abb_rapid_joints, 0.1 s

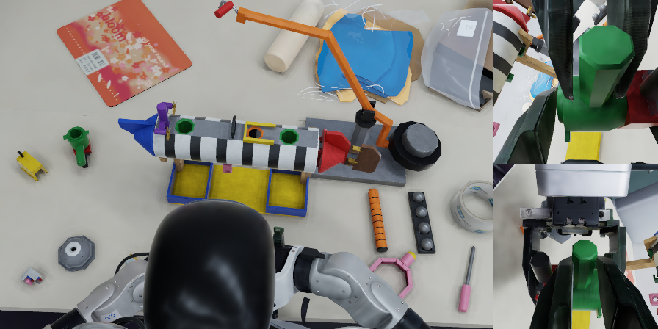R joints -7 -51 19 -45 -15 -7 37, 179 -3 125, 28 89 -35, 57 13 81, 15. L joints -8 49 -31 -35 22 -4 -17, 210 -13 96, 47 -86 -19, -57 -14 -81, 60. Camera -101 -28 893, 50 1 -87, 3 -100 0
T_ROB_R: MoveAbsJ [-6.6,-50.9,19.0,-44.9,-14.5,-7.4,37.3], vmax, fine, tool0;
T_ROB_R: g_MoveTo 14.9;
T_ROB_L: MoveAbsJ [-8.4,48.9,-31.2,-35.4,22.1,-4.5,-16.5], vmax, fine, tool0;
T_ROB_L: g_MoveTo 60.2;

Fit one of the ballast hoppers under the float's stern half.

T_ROB_R: g_MoveTo 8.9;
T_ROB_L: MoveAbsJ [-8.4,48.9,-31.2,-35.3,22.1,-4.5,-16.5], vmax, fine, tool0;
T_ROB_L: g_MoveTo 71.1;
